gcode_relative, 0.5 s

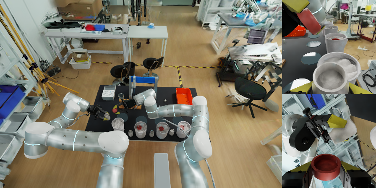R 617 295 250, -49 87 -7, -48 -34 -81, 41. L 594 374 174, -13 -84 -53, -99 15 -1, 41. Camera -98 51 1269, 67 2 -75, 4 -100 0

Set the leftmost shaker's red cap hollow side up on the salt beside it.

T1 G91 G1 X-20.1 Y-11.8 Z-29.8 A11.5 B-49.2 C5.9 S24.8
T2 G91 G1 X-31.4 Y14.7 Z-32.4 A0.3 B-0.3 C11.7 S25.0
